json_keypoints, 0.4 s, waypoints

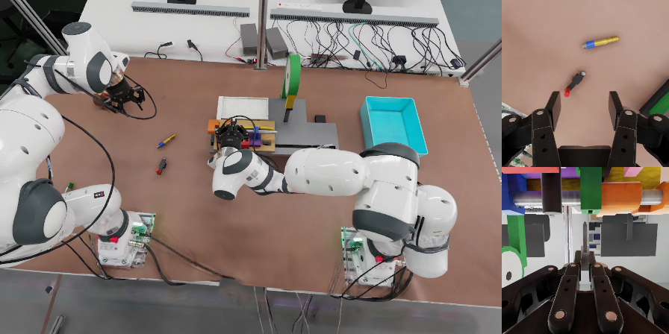R 406 79 270, 97 2 -25, -2 100 1, 10. L 396 461 319, 1 0 -100, 58 -81 1, 52. Camera -163 -22 1113, 41 2 -91, 7 -100 1
{"right": {"points": [289.8, 76.9, 300.4, 406.3, 64.0, 270.4, 405.8, 94.3, 270.6]}, "left": {"points": [395.5, 461.4, 439.4, 417.4, 431.8, 319.7, 375.3, 490.2, 319.2]}}

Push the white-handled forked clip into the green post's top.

{"right": {"points": [284.1, 83.1, 294.3, 400.4, 76.7, 263.8, 399.8, 96.7, 263.6]}, "left": {"points": [395.3, 461.4, 439.5, 417.2, 431.9, 319.8, 375.3, 490.1, 319.3]}}
